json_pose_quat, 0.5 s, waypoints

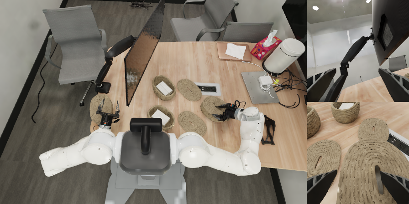R 344 -475 114, 45 55 -71, 77 -64 0, 79. L 348 257 206, 92 -18 36, -8 -96 -26, 79. Camera -160 -29 1204, 46 0 -89, 3 -100 1
{"right": {"position": [0.344, -0.475, 0.114], "rotation": [0.164, -0.837, -0.392, -0.346], "gripper": 0.079}, "left": {"position": [0.348, 0.257, 0.206], "rotation": [0.040, -0.548, 0.134, -0.825], "gripper": 0.079}}

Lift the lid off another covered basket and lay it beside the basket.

{"right": {"position": [0.347, -0.470, 0.099], "rotation": [0.165, -0.836, -0.393, -0.346]}}
